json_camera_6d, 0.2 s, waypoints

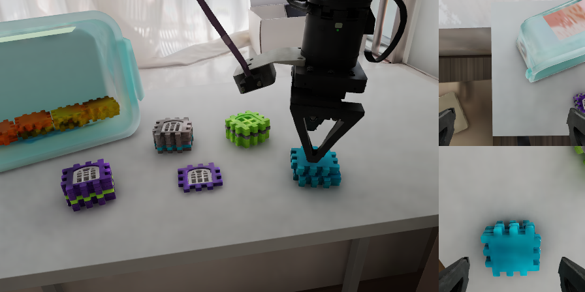R 110 -13 399, -3 86 51, 19 -50 85, 69. L -393 -210 268, -3 53 85, 99 -9 9, 90. Camera 251, -4 -86 -51
{"right": {"position": [0.110, -0.013, 0.399], "rotation": [-0.981, -0.123, 0.150, 0.191, -0.498, 0.846], "gripper": 0.069}, "left": {"position": [-0.393, -0.210, 0.268], "rotation": [-0.129, -0.844, 0.521, 0.991, -0.093, 0.095], "gripper": 0.090}}

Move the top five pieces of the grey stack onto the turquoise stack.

{"right": {"position": [0.088, -0.035, 0.398], "rotation": [-0.917, -0.234, 0.322, 0.398, -0.489, 0.777], "gripper": 0.070}, "left": {"position": [-0.393, -0.210, 0.268], "rotation": [-0.129, -0.844, 0.521, 0.991, -0.093, 0.094], "gripper": 0.090}}
